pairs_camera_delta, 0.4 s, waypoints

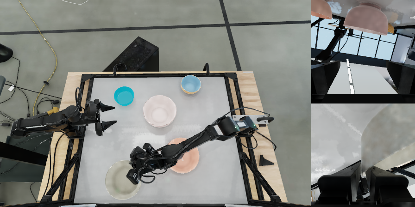R -114 284 878, -74 23 64, -40 62 -68, 6. L -208 57 918, 96 -12 24, -25 -76 60, 80. Camera 1016, -2 -42 -91

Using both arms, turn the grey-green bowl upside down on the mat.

R: position x=+28 y=-24 z=-4 rotation rx=-17.2 ry=+9.3 rz=+1.8 grip=-6 | L: position x=+9 y=+29 z=-11 rotation rx=+17.4 ry=-3.4 rz=+16.7 grip=-42
